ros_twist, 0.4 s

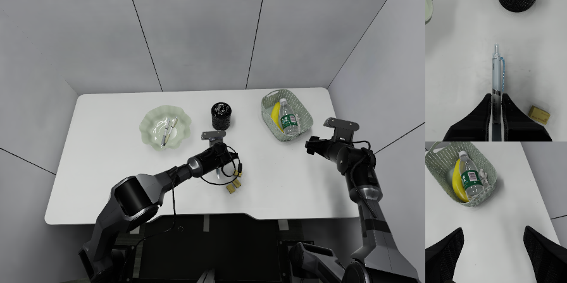R 319 -381 221, 55 -13 -82, -24 -97 -1, 73. L 337 -40 79, 32 3 -95, 8 -100 0, 10. Camera 17 -36 899, 43 1 -90, -2 -100 -2

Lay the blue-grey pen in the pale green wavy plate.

right_twist: {linear: {x: 0.000, y: 0.000, z: 0.000}, angular: {x: 0.00, y: 0.00, z: 0.00}}
right_gripper: {position: 0.073}
left_twist: {linear: {x: 0.087, y: 0.116, z: 0.040}, angular: {x: 0.03, y: 0.10, z: -0.16}}
left_gripper: {position: 0.005}
